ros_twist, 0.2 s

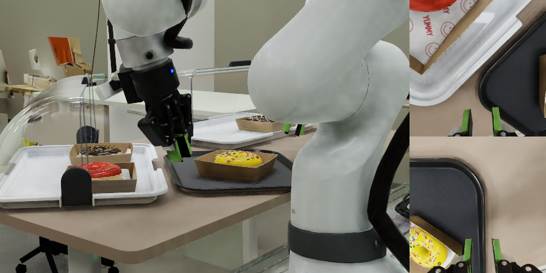R 313 -20 78, 11 28 -95, -65 -70 -28, 26. L 328 345 80, -14 -28 -95, 13 -95 27, 28. Camera -380 1171 299, 61 -77 -17, -79 -62 0

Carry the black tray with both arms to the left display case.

finished: true
